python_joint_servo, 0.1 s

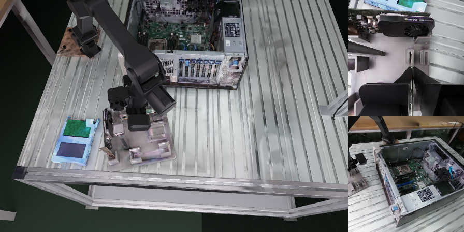R joints -8 124 102 -78 18 120, 367 -105 72, -21 -28 -94, -80 59 0, 2. Camera 710 -277 749, -31 34 -89, 74 67 0
arm.servo_j([-0.141, 2.170, 1.783, -1.363, 0.316, 2.094])
arm.gripper.move(0.002)

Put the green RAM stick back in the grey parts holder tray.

arm.servo_j([-0.142, 2.170, 1.772, -1.350, 0.313, 2.091])
arm.gripper.move(0.000)
